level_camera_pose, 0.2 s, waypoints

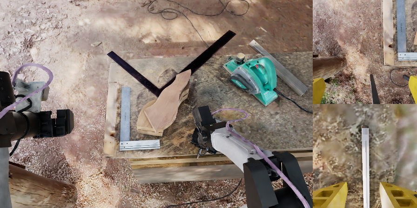R 189 796 260, 11 97 21, 90 -1 -45, 37. L -288 495 219, -4 89 46, 100 1 7, 94. Camera 814, 0 88 48, 100 0 0
R547699315511597521590499455037 L428624305496589546600501507094

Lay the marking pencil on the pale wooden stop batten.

R548701315512597521590499456035
